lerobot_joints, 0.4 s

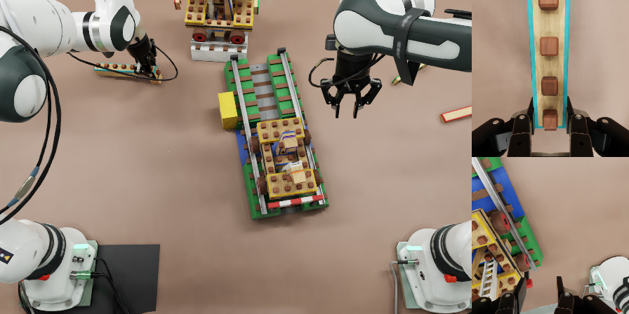R joints 35 -1 -1 -120 11 94 39, 317 -249 260, -45 -9 -89, -10 -98 14, 40. L joints -26 31 8 -110 -17 139 -87, 583 307 50, -6 -12 -99, 98 -18 -3, 32. Camera -93 19 1035, 35 1 -94, 0 -100 -1
{"right_j1.pos": 35.5, "right_j2.pos": -1.0, "right_j3.pos": -1.4, "right_j4.pos": -120.2, "right_j5.pos": 10.8, "right_j6.pos": 94.4, "right_j7.pos": 38.6, "right_grip.pos": 45, "left_j1.pos": -26.4, "left_j2.pos": 31.4, "left_j3.pos": 7.6, "left_j4.pos": -109.5, "left_j5.pos": -17.0, "left_j6.pos": 138.7, "left_j7.pos": -86.8, "left_grip.pos": 37}

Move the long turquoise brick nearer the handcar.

{"right_j1.pos": 32.2, "right_j2.pos": -3.2, "right_j3.pos": -4.0, "right_j4.pos": -122.4, "right_j5.pos": 7.1, "right_j6.pos": 99.0, "right_j7.pos": 42.6, "right_grip.pos": 45, "left_j1.pos": -24.8, "left_j2.pos": 30.7, "left_j3.pos": 6.4, "left_j4.pos": -111.2, "left_j5.pos": -19.2, "left_j6.pos": 140.9, "left_j7.pos": -84.1, "left_grip.pos": 0}
